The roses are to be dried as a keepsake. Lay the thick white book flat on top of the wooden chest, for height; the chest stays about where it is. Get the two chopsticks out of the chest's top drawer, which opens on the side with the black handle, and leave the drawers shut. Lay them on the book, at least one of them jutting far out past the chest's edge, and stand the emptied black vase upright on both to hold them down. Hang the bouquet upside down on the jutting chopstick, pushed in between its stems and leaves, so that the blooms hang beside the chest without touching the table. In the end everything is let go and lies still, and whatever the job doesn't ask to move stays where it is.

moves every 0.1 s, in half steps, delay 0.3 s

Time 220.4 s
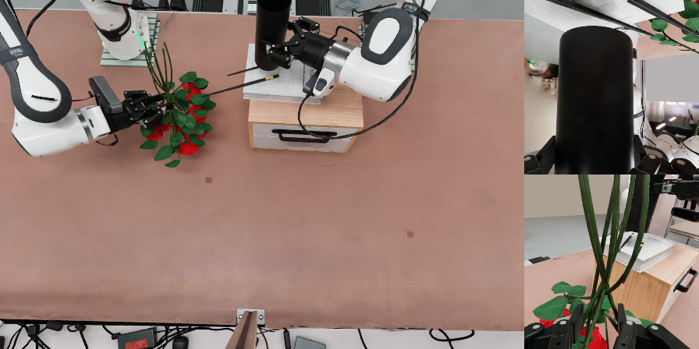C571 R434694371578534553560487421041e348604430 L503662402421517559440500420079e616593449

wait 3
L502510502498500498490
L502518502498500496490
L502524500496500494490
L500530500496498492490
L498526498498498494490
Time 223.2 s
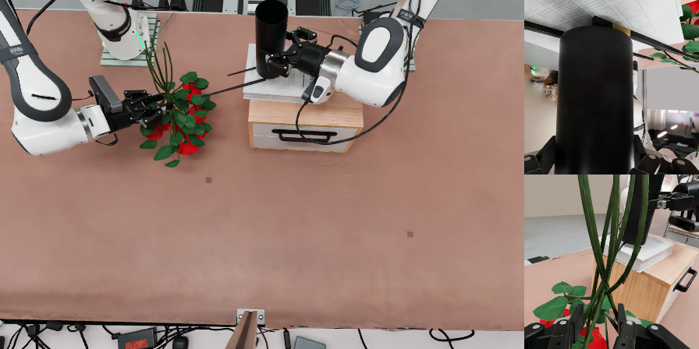C571 R434694372578534553559487420041e349604430 L503671402422522559440502420079e616594445

L500496498
L500496498
L500496498
L500496498
L500496498
L500496500
L498496500
L498496500
R516500506 L498498500
R532500507 L498502500
R546500511498500502490 L498504500
R556502511 L498506500
R558504511 L498506500
R554506511 L498506500
R546508511500504506490 L498506500
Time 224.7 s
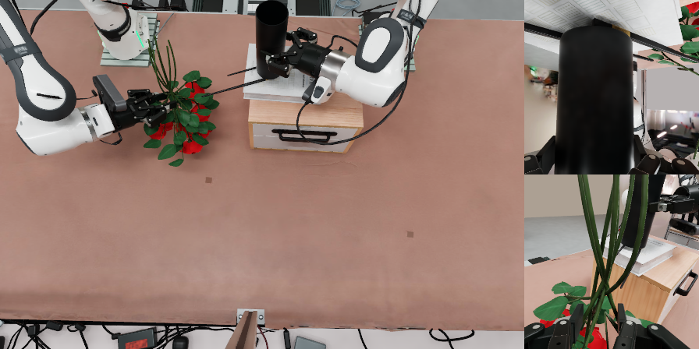C571 R437694372578533553560486421041e350604430 L503671402422522559440501420079e616594445

R540510511500504506490 L500506500
R538508513502506506490 L500506500
R536508513502506506490 L500506500
R536508513502506506490 L500504500
R536508513502506506490
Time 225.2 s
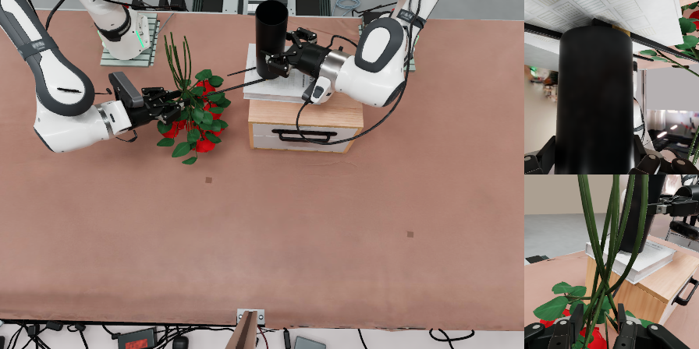C571 R446693374577534554561485422041e352604429 L503671402422522559440501420079e616594445

R536508515502506506490
R536508515502506506490
R536510515502504506490
R536510515500504506490
R536510513500506506490
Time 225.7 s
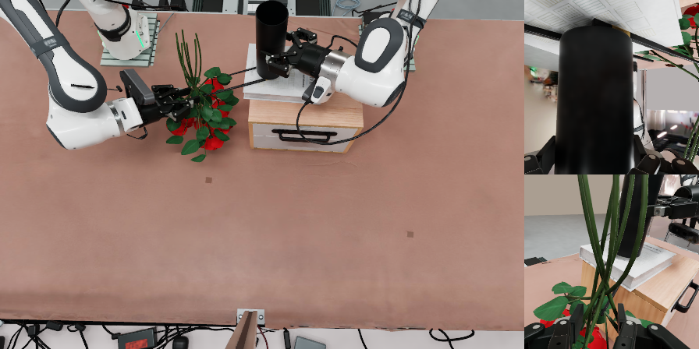C571 R453693376577534554561485422041e354604429 L503671402422522559440501420079e616594445

R536508513502506506490
R524508510502506506490
R514508506502506506490
R506514502502506506490
R502518500502506506490
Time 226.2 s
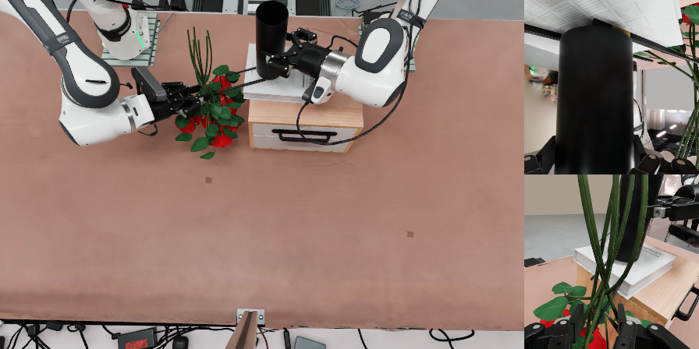C571 R459693378577534554561485422041e356604428 L503671402422522559440501420079e616594445

R500522500502504504490
R500524500502504504490
R500528500502504504490
R500530498500504504490
R498532500
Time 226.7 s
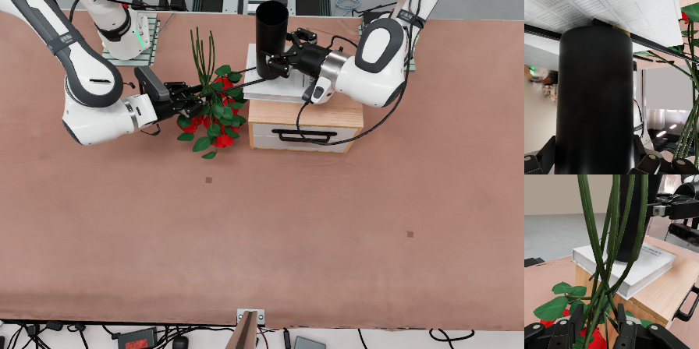C571 R460694378577534553560485422041e356604428 L503671402422522559440501420079e616594445

R496532500
R496528502
R496524502498500506490
R496520502496500506490
R494520502496500506490
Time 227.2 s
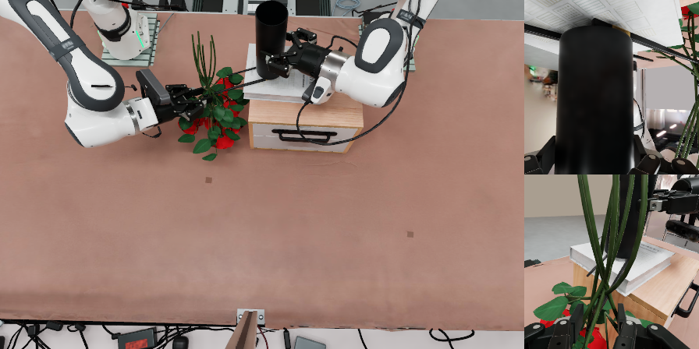C571 R461696378579533552559486420041e355605426 L503671402422522559440501420079e616594445

R494518502496500506490
R494518502496500506490
R494518502496500506490
R494516502496500506490
R494514504
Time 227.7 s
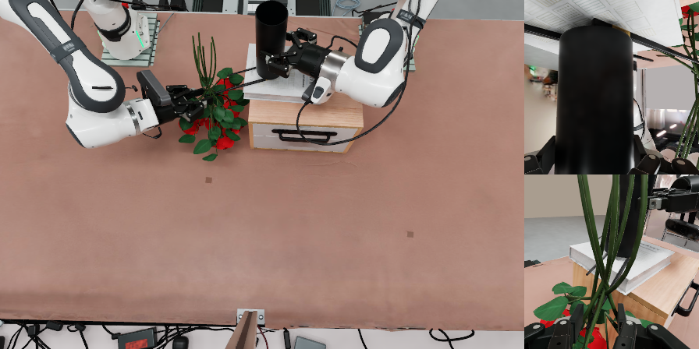C571 R461697378579533552559486420041e355605426 L503671402422521559440501420079e616594445

R494512506
R494510506
R494508504
R494504504
R494504502
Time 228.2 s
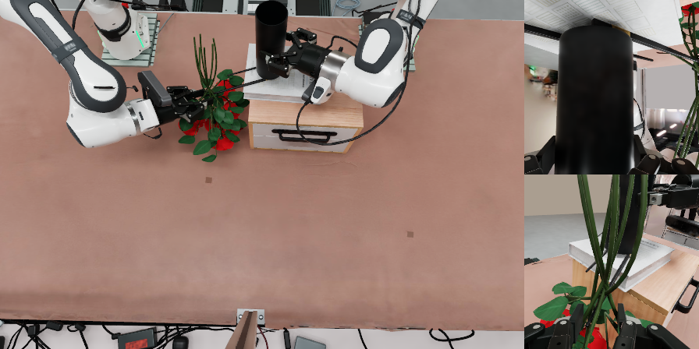C571 R461698378578534552559486420040e355605426 L503671402422521559440501420079e616594445

R494502502
R494502502
R496502502
R496500502
R496500500
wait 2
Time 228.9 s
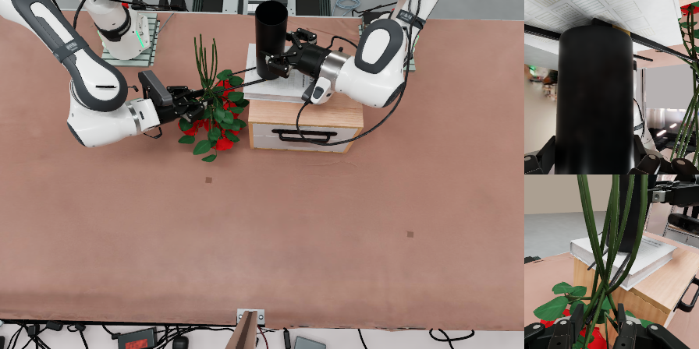C571 R461699378578535552559487420040e355605426 L503671402422521559440501420079e616594445

hold
hold
hold
hold
hold
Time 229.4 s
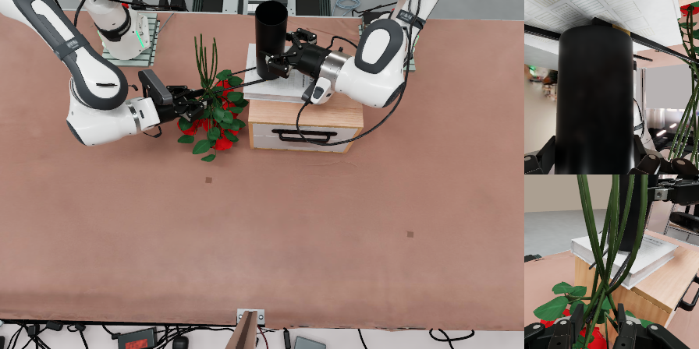C571 R460699378577536552559487421040e356605427 L503671402422521559440501420079e616594445

R500498498502500498540
R500498498502500498540
R500498498502500498540
R502496500502498498538
R508492504502498496525
R512490506502498496512
R512490506
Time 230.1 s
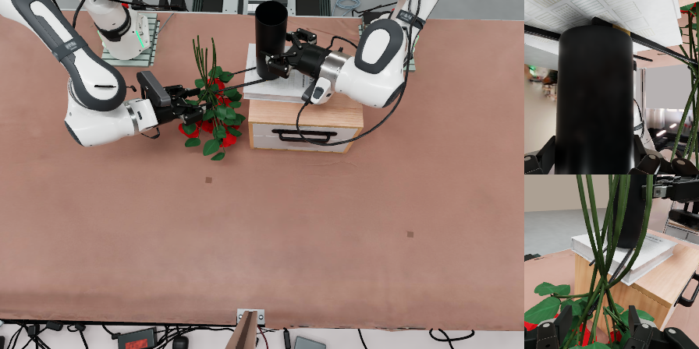C571 R459700377578537551559487420071e356605427 L503671402422521559440501420079e616594445

R510490504
R508490502
R506492500
R504494498
R502494496
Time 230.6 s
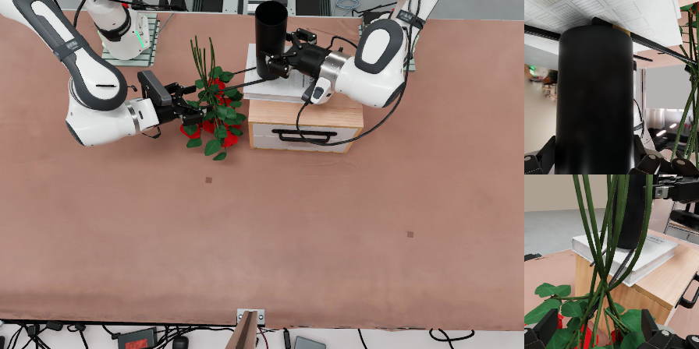C571 R460700378577537552560487421089e356605427 L503671402422521559440501420079e616594445

R502496496
R492488488
R482480480
R471474475
R463474471
R457474471
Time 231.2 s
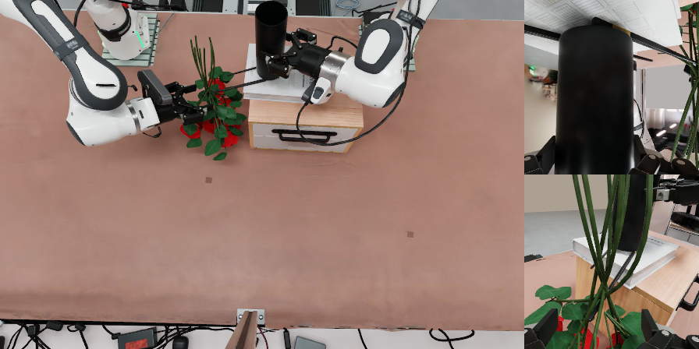C571 R460699378577536552560487421089e356605427 L503671402422521559440501420079e616594444

R455478473
R449474473
R443470471500498508500
R433460465500498510500
R427452461498498510500
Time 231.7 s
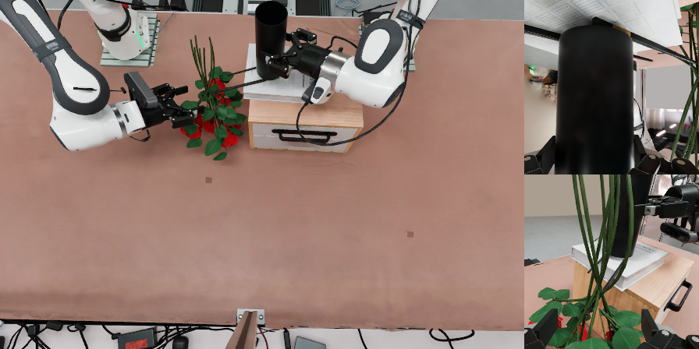C571 R454692372579532551558485420089e353605427 L503671401422521559440501420079e616594445

R423448460498498510500
R423446460498498510500
R431454465498500512500
R439462471498500512500
R460480487498500512500
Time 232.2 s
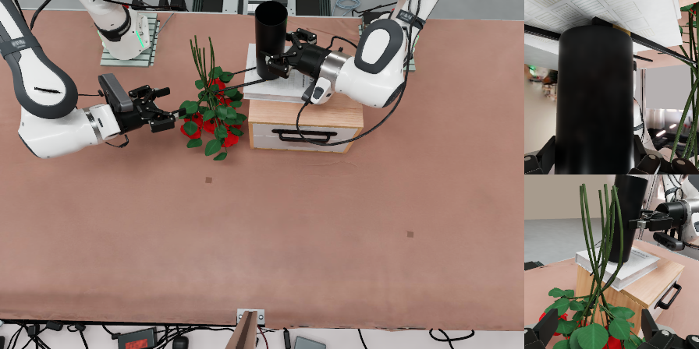C571 R444683366579531552558484420089e350605428 L503671401422521559440501420079e616594445

R474494497498498512500
R484506504500498512500
R488510508500498512500
R490510506500498512500
R490510506498498512500
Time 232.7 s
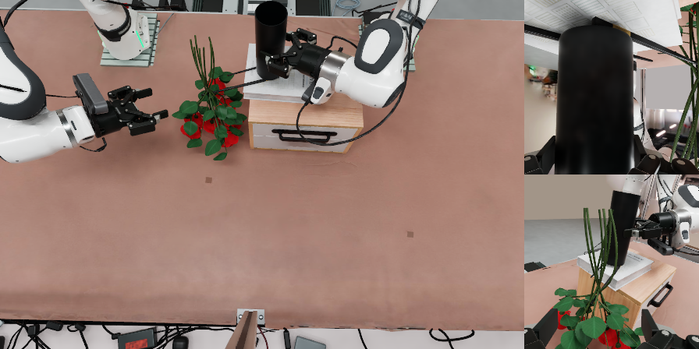C571 R436676360580531552558484420089e348605428 L503671401422521559440501420079e616594445

R492506504498500510500
R496502504498500508500
R498502504
R498502504
hold
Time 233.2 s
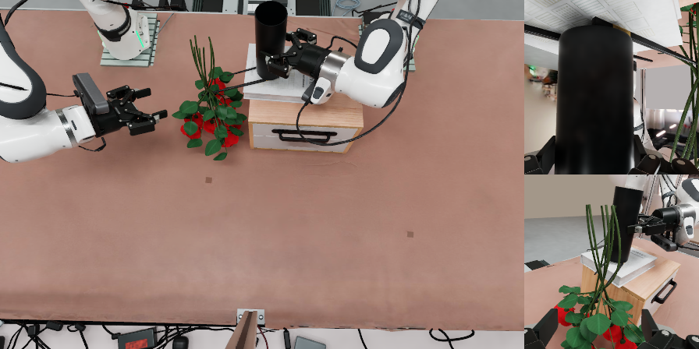C571 R435677361578534552559486421089e349605429 L503671401422521559440501420079e616594445

hold
R500504502
R500504502
hold
hold
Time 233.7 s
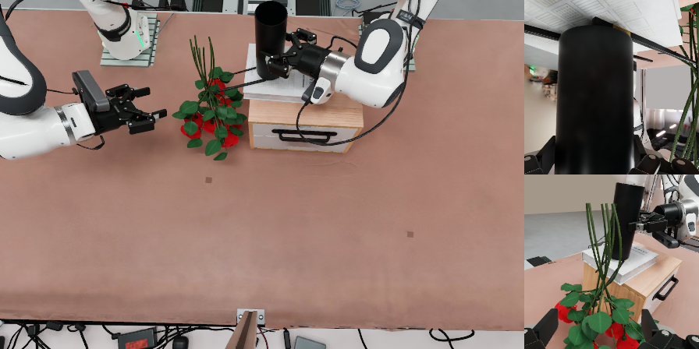C571 R435677361577537552560487421089e350604430 L503671401422521559440501420079e616594445

hold
hold
hold
L502502502500500500514
L502502502500500500510
L502502502500500500510
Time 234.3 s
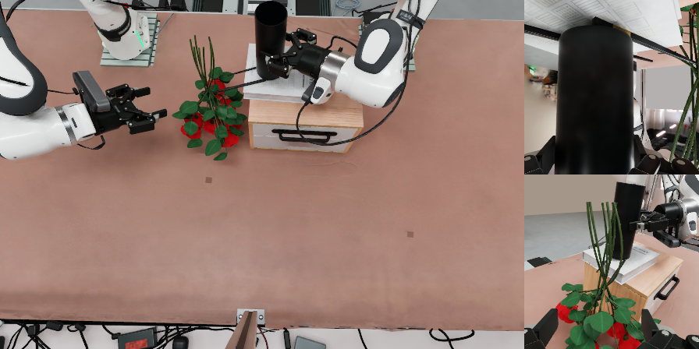C571 R435678361577536552560487421089e350604430 L503671402422521559440501420079e616594445

L500500500500500502507
L494486492498498506500
L492480490496498508500
L492480490496498508500
L492480490496498508500
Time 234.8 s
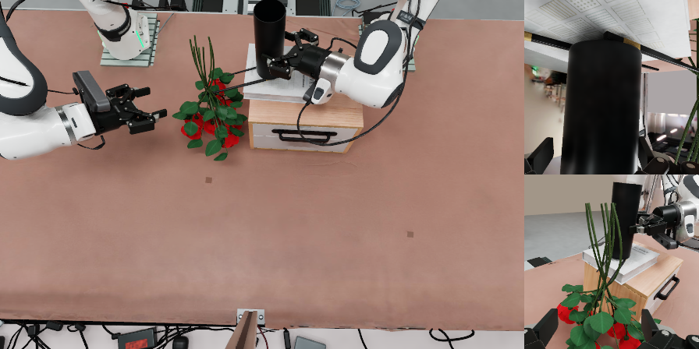C571 R435678361577536552560487421089e350604430 L504674403423523559440504420088e615594444

L492482490498498506500
L494484492
L494488496
L510490490
L524490484
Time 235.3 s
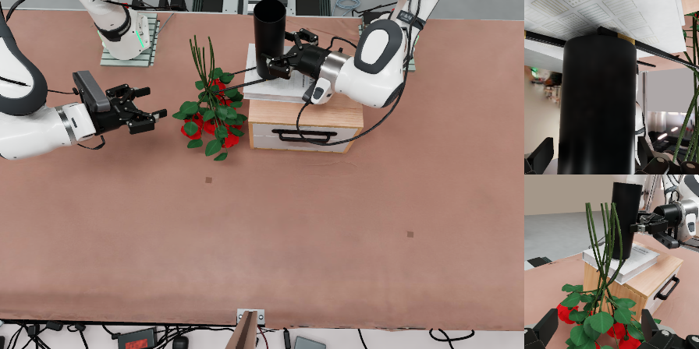C571 R435678361577536552560487421089e350604430 L503673402423523559440502420088e616594444

L536488475
L545486471
L551488469
L555490473
L563492471498506496500
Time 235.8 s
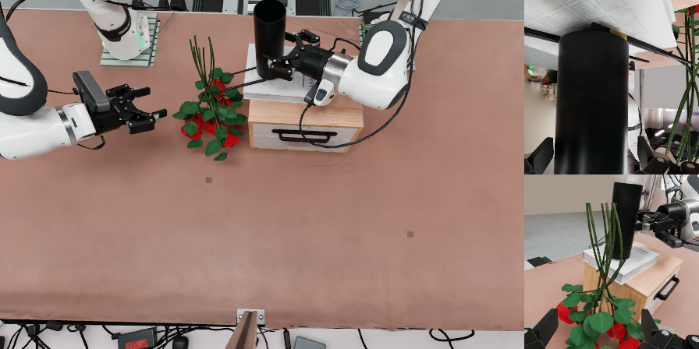C571 R435678361577536552560487421089e350604430 L505670398421520557441501419088e616594444

L573492467498506494500
L581490460498506494500
L585488456498506494500
L587480456500506494500
L585472456500508494500
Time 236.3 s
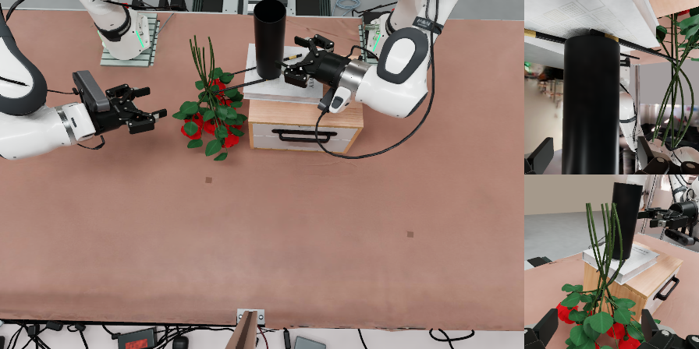C571 R435677361577536552560487421089e350604430 L514667391420519556443500418088e619594443

L575472463500508492500
L565474467502508492500
L546488481504506490500
L530500493504506490500
L518510504504508492500
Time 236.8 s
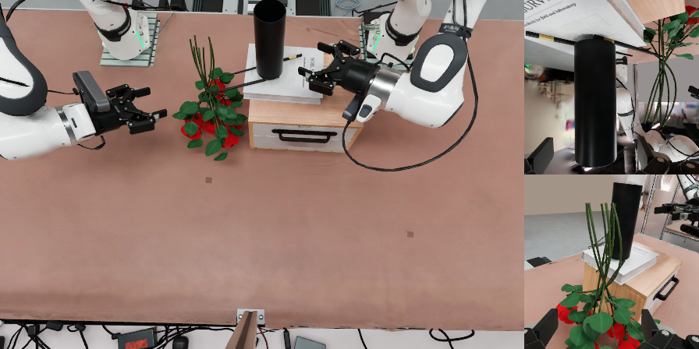C571 R435678361577536552560487421089e350604430 L527661382419519556443498418088e621594442

L514512508504508492500
L514512508504508492500
L514514506504508492500
L512510502504506492500
L508506500502504496500
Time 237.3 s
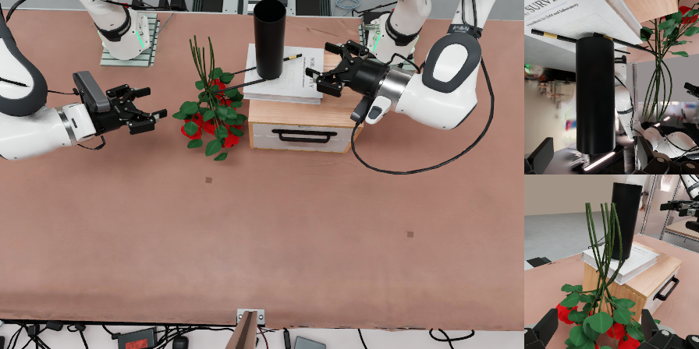C571 R435678361577536552560487421089e350604430 L530659380420519556442498418088e622595442

L504502498
hold
hold
hold
hold
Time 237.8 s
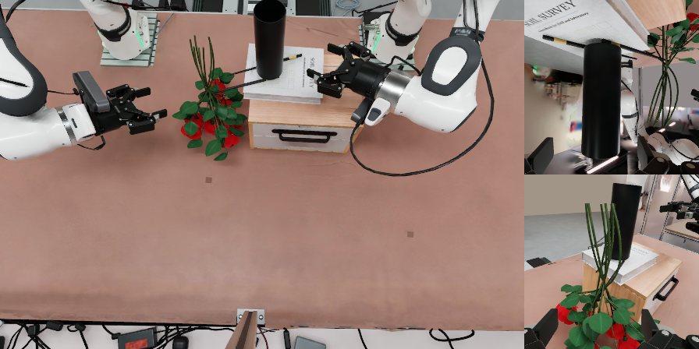C571 R435677361577536552559487421089e350604430 L531660380422521559440501420088e622595440

hold
hold
hold
hold
hold
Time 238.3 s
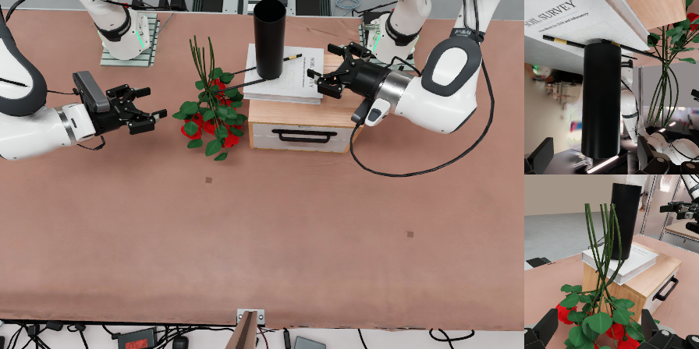C571 R435677361578536552559487421089e350604430 L531660380422521559440501420088e622595440

hold
hold
hold
hold
hold
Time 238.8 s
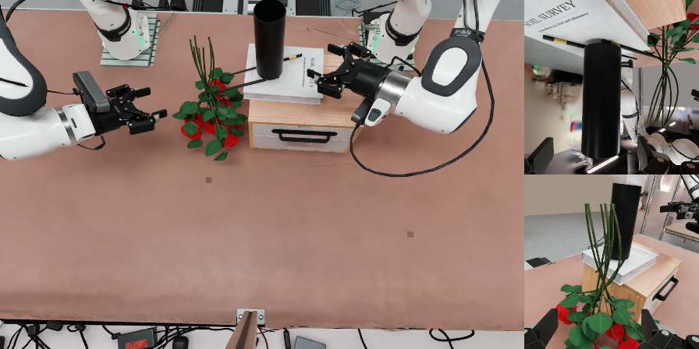C571 R435677361578536552559487421089e350604430 L531660380422521559440501420088e622595440

hold
hold
hold
hold
hold
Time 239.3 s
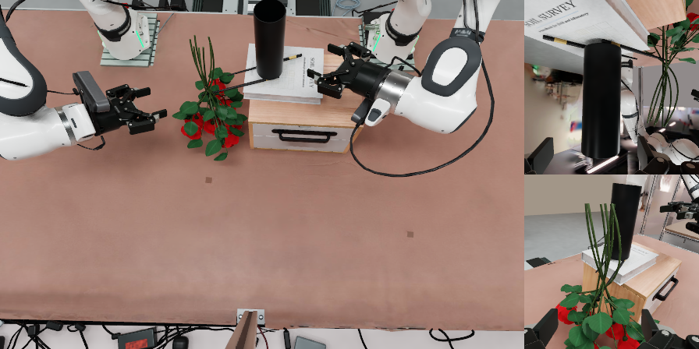C571 R435677361578536552559487421089e350604430 L531660380422521559440501420088e622595440

done
